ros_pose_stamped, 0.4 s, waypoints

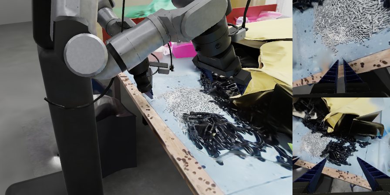R 349 -306 216, 56 17 -81, 28 -96 0, 103. L 263 23 28, 44 9 -89, -39 -88 -28, 17. Camera -117 -840 556, 33 80 -50, 93 -38 0
right_pose: {position: {x: 0.3485, y: -0.3063, z: 0.2156}, orientation: {x: -0.943, y: -0.135, z: -0.301, w: 0.045}}
right_gripper: {position: 0.1034}
left_pose: {position: {x: 0.2631, y: 0.0234, z: 0.0283}, orientation: {x: -0.946, y: 0.226, z: -0.210, w: 0.095}}
left_gripper: {position: 0.0171}

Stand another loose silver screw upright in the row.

left_pose: {position: {x: 0.2647, y: 0.0223, z: 0.0277}, orientation: {x: -0.835, y: 0.502, z: -0.165, w: 0.153}}
left_gripper: {position: 0.0177}
